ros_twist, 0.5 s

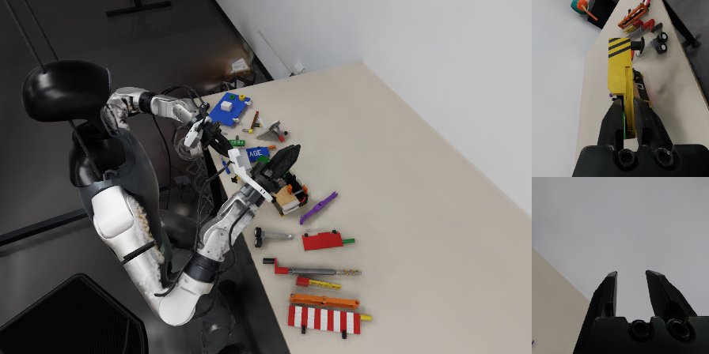R 347 -161 340, 86 33 40, -2 -74 67, 28. L 273 46 164, 47 -77 -43, -60 8 -79, 10. Camera 117 -545 792, 26 58 -77, 92 -40 0

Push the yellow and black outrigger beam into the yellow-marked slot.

right_twist: {linear: {x: -0.057, y: 0.089, z: 0.065}, angular: {x: -0.45, y: -0.52, z: 0.16}}
right_gripper: {position: 0.028}
left_twist: {linear: {x: 0.002, y: 0.019, z: 0.018}, angular: {x: 0.11, y: -0.62, z: -0.27}}
left_gripper: {position: 0.000}
